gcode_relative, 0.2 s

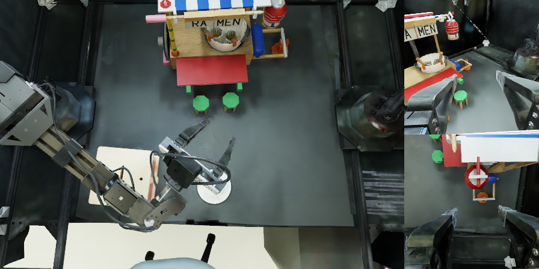R 187 -183 357, -2 34 -94, 100 8 1, 59. L -107 -4 267, 79 -61 -7, -61 -79 0, 56. Camera -239 26 818, 22 1 -97, 2 -100 -1

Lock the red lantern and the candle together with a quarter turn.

T1 G91 G1 X0.0 Y-0.2 Z0.9 A0.0 B0.0 C0.0 S59.6
